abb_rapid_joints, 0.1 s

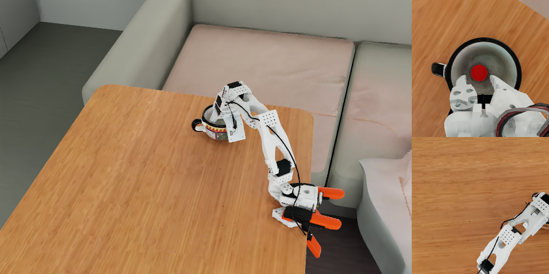R joints 51 44 -46 73 87, 205 -238 47, 21 -26 -94, -83 -55 -3, 37. Camera 36 740 868, 16 -73 -66, -98 -21 0
MoveAbsJ [50.7,44.0,-46.4,73.3,86.6], vmax, fine, tool0;
g_MoveTo 37.0;

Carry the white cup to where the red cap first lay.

MoveAbsJ [50.8,35.7,-46.8,79.9,85.4], vmax, fine, tool0;
g_MoveTo 35.6;
